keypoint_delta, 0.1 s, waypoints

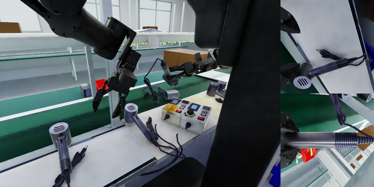R 176 245 862, -95 28 13, -11 -69 72, 33. L -140 290 474, -46 88 -16, -86 -48 -17, 65. Camera 459, 0 40 92, 100 0 0

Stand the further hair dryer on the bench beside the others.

R478497459493470514500516467 L499500500
